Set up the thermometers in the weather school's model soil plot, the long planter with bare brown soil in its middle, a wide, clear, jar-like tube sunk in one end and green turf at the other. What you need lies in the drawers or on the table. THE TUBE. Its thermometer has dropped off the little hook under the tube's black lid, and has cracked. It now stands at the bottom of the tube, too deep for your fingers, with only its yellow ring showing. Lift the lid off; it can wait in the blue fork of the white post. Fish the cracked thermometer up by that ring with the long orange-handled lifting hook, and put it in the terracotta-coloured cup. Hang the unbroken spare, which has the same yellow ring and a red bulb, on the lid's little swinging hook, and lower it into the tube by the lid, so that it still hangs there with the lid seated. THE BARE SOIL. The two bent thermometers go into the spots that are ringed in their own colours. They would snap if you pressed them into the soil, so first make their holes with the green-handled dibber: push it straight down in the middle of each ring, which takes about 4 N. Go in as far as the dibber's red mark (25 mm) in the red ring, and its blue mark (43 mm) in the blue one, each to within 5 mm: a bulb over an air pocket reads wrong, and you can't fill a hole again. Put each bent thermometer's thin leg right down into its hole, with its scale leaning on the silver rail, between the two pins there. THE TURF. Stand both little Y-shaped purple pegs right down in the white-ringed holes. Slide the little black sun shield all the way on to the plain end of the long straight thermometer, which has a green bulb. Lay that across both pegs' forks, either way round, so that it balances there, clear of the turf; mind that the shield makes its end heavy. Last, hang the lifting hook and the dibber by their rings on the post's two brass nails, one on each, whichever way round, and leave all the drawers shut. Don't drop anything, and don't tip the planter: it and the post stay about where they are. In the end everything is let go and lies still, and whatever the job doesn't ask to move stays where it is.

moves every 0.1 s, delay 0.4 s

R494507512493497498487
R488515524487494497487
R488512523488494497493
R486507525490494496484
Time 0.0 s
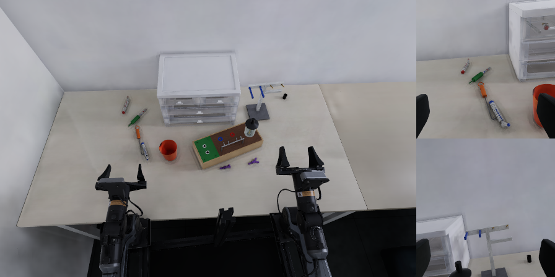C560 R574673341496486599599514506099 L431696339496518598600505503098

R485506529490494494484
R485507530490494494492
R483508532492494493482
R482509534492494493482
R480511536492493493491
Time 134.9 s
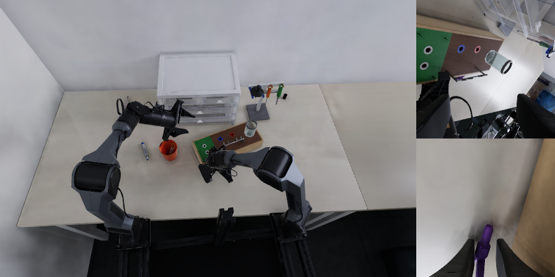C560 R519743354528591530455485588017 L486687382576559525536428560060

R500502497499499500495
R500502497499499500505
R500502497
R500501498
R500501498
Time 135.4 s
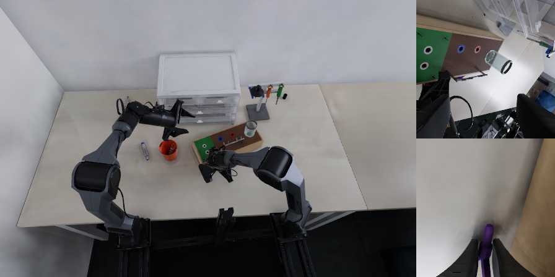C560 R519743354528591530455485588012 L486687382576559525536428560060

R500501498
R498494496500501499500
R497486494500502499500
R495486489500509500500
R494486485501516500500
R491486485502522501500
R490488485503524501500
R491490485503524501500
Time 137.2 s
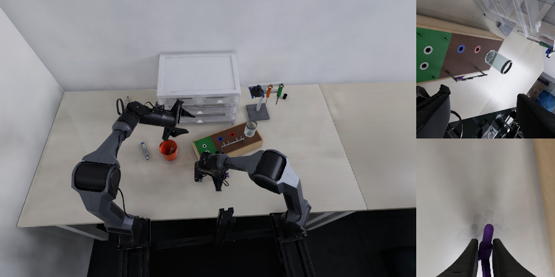C560 R516741345539591517499482598012 L486687382576559525536428560060

R495496499
R495496499
R494496499
R495496499
R495496499
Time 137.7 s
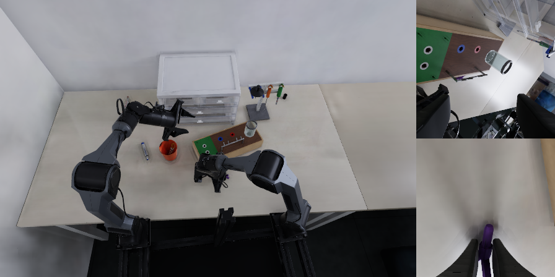C560 R516743344540590516503482598012 L486687382576559525536428560060

R494496499
R495496499
R495496499
R494496499
R495496499
R495496499
R494496499
R494496499501501501519
R495496499501501501519
R495496499501501501512
R495497498
R495497498
R495497498
R495497498
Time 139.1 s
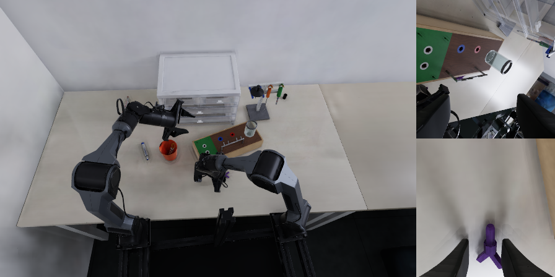C560 R516742345540590516503481598029 L486687382576559525536428560060

R495497498
R496497498
R497498499
R498498500
R499498501
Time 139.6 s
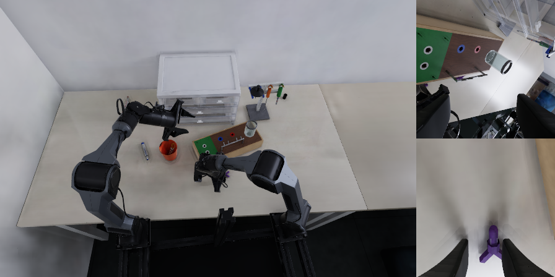C560 R516742345540590516503481598030 L486687382576559525536428560060

R499498501
R499498501
R499498501
R499498501
R499498501
R500498500
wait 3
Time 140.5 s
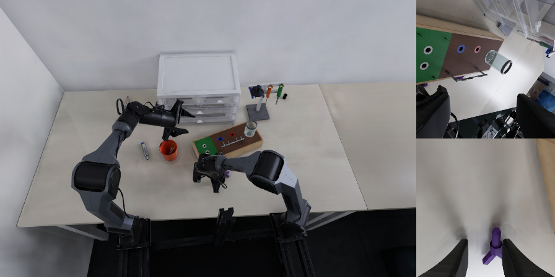C560 R515742344539591516504481598030 L486687382576559525536428560060

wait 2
R498488499
R496477498
R494469498501506504500
R494467498501511509500
R497474499501517511500
R500482500502520512500
R502488502501522511505
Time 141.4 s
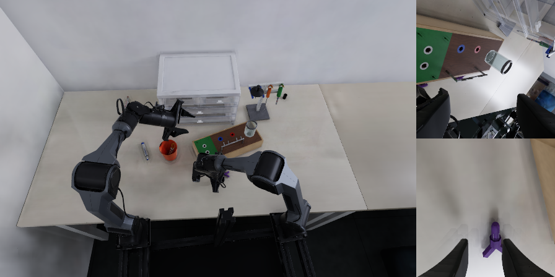C560 R514739344540590516505481598030 L486687382576559525536428560060

R503491502501523511505
R503495502500523511500
R503497502500523510500
R503499503500523510500
R503499503500523510500
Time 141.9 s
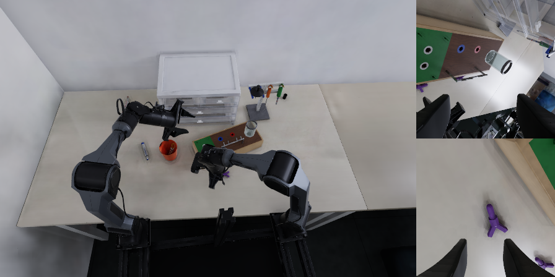C560 R513730343531595508530482594033 L486687382576559525536428560060

R503499503500524509500
R503499503499524509500
R502500503499524509505
R502500503499524508505
R502499503499524508500
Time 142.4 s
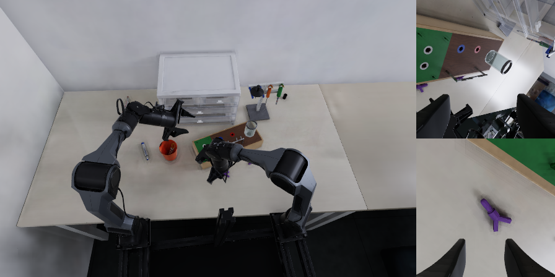C560 R515728344521598499560488579034 L486687382576559525536428560060

R503499503499524508500
R503499503499524508500
R503499504499524507500
R503499504498524507500
R503499504498524507500
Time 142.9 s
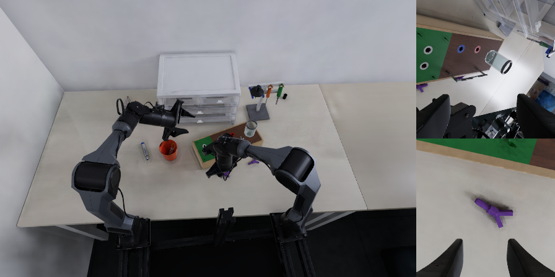C560 R517728345511599490584496555039 L486687382576559525536428560060

R503499504498525507505
R503499504499525507505
R503499504498525506500
R503499504498524506500
R503499504498524506500
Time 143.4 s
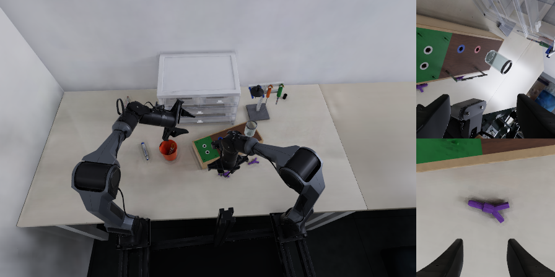C560 R519728346500599484597504524040 L486687382576559525536428560060

R503499504498524506500
R503499504498525506500
R503499505497525506500
R504499505497525505505
R504499505497525505505
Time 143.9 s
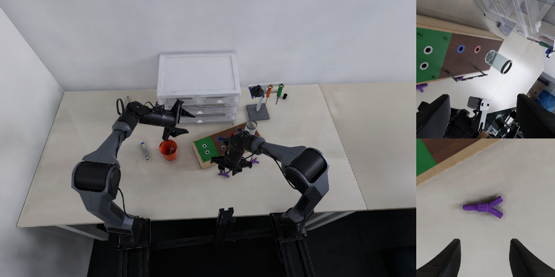C560 R521728347488598482599511491043 L486687382576559525536428560060

R504499504497525505500
R504499504497525505500
R504499505497525505500
R504499505497525505500
R504499505496525505500
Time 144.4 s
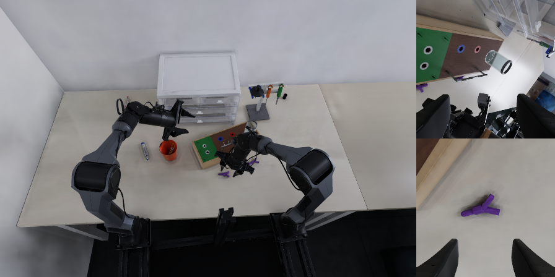C560 R523728348477596482589514457048 L486687382576559525536428560060

R505500505496524505500
R505500505496524505500
R505499505496524505500
R505499505496525504500
R505499505496525504500
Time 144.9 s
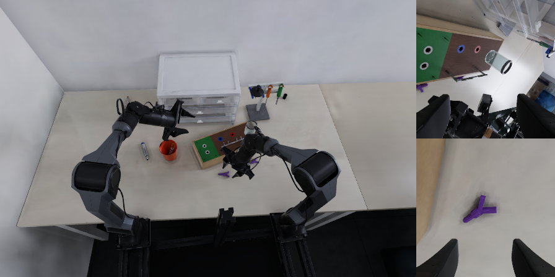C560 R525728348466593485569514429048 L486687382576559525536428560060

R506499505496525504500
R506500504495525505500
R506500505495525505500
R506501505495525505500
R505503504497519503500
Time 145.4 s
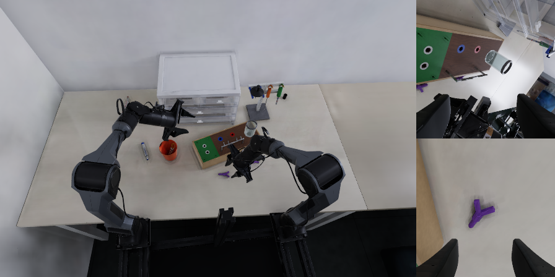C560 R527729348458590490542510410048 L486687382576559525536428560060

R504506504498514502500
R503508504499510501500
R504509504500508501500
R504510503499507501500
R505509502499505500500
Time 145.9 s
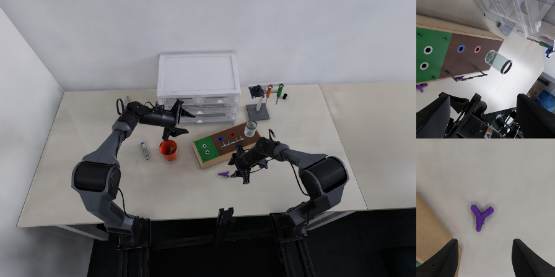C560 R529729348451587496513503401048 L486687382576559525536428560060

R504506502
R504504502
R504504501
R504504501
R504504502
